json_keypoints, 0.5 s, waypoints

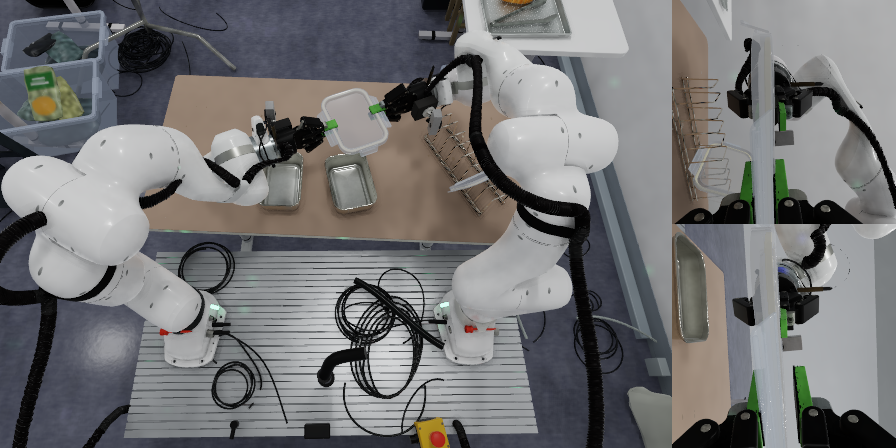R 492 -123 217, -38 92 0, 0 0 100, 22. L 446 -7 212, 37 -93 0, 0 0 100, 14. Camera -206 -5 1080, 39 -1 -92, -1 -100 1
{"right": {"points": [538.0, -233.8, 217.6, 492.1, -123.0, 196.4, 492.0, -123.0, 238.5]}, "left": {"points": [401.6, 104.5, 212.5, 446.6, -6.8, 229.1, 446.4, -6.7, 195.1]}}

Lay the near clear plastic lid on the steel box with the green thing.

{"right": {"points": [547.9, -283.5, 234.7, 496.8, -179.4, 191.8, 489.3, -175.9, 251.3]}, "left": {"points": [398.7, 137.4, 202.0, 437.4, 23.6, 208.5, 437.3, 24.1, 188.6]}}
